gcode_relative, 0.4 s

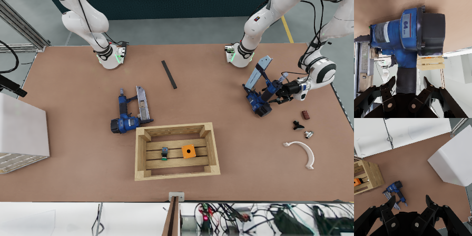R 565 -568 505, 6 -4 -100, -26 -97 2, 90. L 405 563 164, 23 -95 -21, 97 22 8, 85. Camera 824 27 937, -34 -2 -94, 0 100 -2

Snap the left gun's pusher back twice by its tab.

T2 G91 G1 X-0.3 Y0.0 Z0.4 A0.2 B0.2 C-0.2 S27.1
